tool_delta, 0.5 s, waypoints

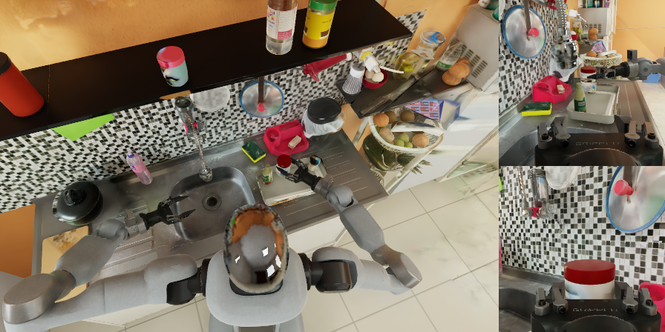R 129 1091 712, -78 3 62, 62 0 78, 64. L -255 1034 485, 84 21 50, 51 0 -86, 66. Camera 1243, -1 84 54, 100 2 0

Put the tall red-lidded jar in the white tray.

R448502501499500501482 L500500500500500500501
